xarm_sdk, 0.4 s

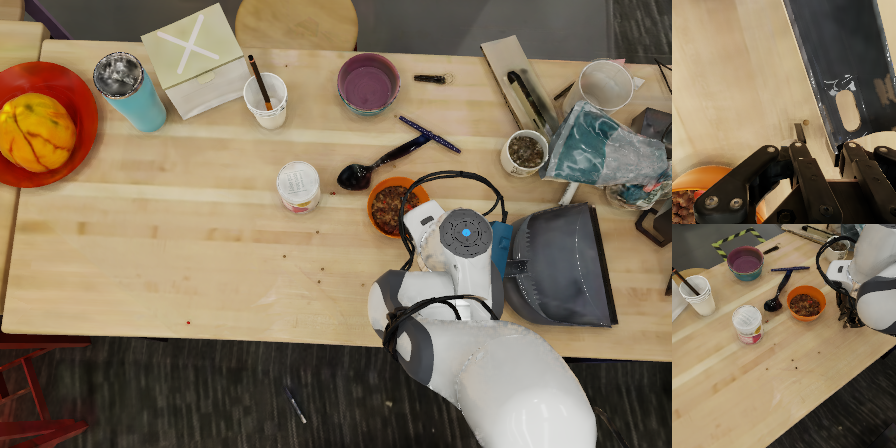R 463 -27 19, 0 -1 -100, -96 27 0, 24. Camera 303 148 1130, 22 0 -98, -1 -100 0
arm.set_servo_cartesian([462.7, -27.0, 19.3, 179.8, -0.4, -105.9])
arm.set_gripper_position(234)

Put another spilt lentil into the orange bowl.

arm.set_servo_cartesian([466.6, -33.5, 13.6, 179.7, -0.2, -104.8])
arm.set_gripper_position(230)
